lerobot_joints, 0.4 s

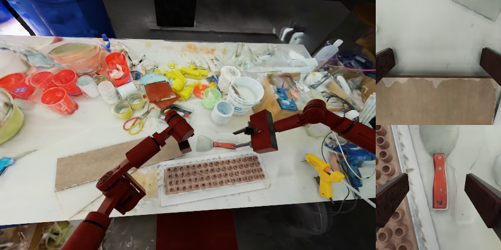R joints 0 68 -7 -66 112 61 -42, 488 -152 117, 8 48 -87, 99 -17 0, 61. L joints -146 -103 147 -54 -44 86 23, 521 80 18, 6 -22 -97, -97 -24 -1, 94. Camera 257 136 739, 45 -9 -89, -6 -100 7
{"right_j1.pos": 0.4, "right_j2.pos": 68.3, "right_j3.pos": -6.9, "right_j4.pos": -65.9, "right_j5.pos": 112.4, "right_j6.pos": 60.9, "right_j7.pos": -42.3, "right_grip.pos": 65, "left_j1.pos": -145.9, "left_j2.pos": -102.5, "left_j3.pos": 146.6, "left_j4.pos": -54.3, "left_j5.pos": -43.7, "left_j6.pos": 85.6, "left_j7.pos": 23.0, "left_grip.pos": 100}

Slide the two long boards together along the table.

{"right_j1.pos": 0.4, "right_j2.pos": 68.3, "right_j3.pos": -6.9, "right_j4.pos": -65.9, "right_j5.pos": 112.4, "right_j6.pos": 60.9, "right_j7.pos": -42.3, "right_grip.pos": 64, "left_j1.pos": -145.2, "left_j2.pos": -101.5, "left_j3.pos": 146.4, "left_j4.pos": -55.7, "left_j5.pos": -44.0, "left_j6.pos": 85.5, "left_j7.pos": 23.2, "left_grip.pos": 100}
